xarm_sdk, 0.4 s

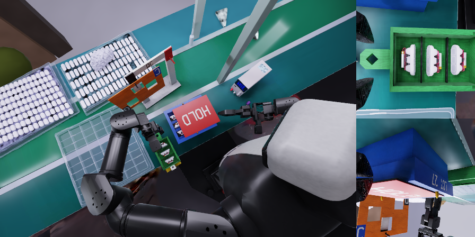R 254 -118 112, 51 82 -26, 15 22 97, 0. L 347 274 68, -20 2 -98, 7 100 0, 53. Camera 227 192 927, 16 -10 -98, -53 -85 0
right.set_servo_cartesian([254.4, -117.5, 111.6, 105.1, -0.5, 147.8])
right.set_gripper_position(0)
left.set_servo_cartesian([346.6, 273.8, 68.1, 179.9, -11.5, 175.8])
left.set_gripper_position(492)

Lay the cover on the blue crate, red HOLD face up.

right.set_servo_cartesian([273.5, -120.3, 118.3, 122.6, -0.3, 148.1])
left.set_servo_cartesian([346.6, 273.9, 68.3, 179.9, -11.5, 175.7])
left.set_gripper_position(498)
